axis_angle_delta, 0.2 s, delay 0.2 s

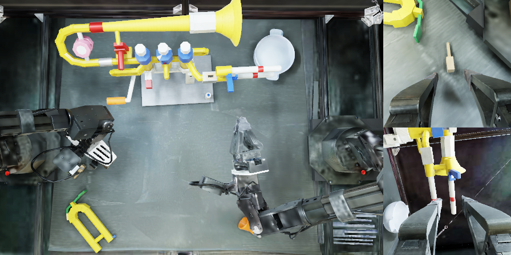R 59 -124 255, 98 21 0, 2 -7 100, 25. L -36 295 28, -53 46 -71, 62 79 5, 36. Camera 1 -5 857, 8 -2 -100, 0 -100 2

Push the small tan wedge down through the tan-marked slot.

right position: 0.0 0.0 0.0; rotation: 0.67 0.28 0.68 0.1; gripper: 2.6
left position: -0.8 0.7 -1.2; rotation: 0.22 -0.47 0.85 0.2; gripper: 3.7
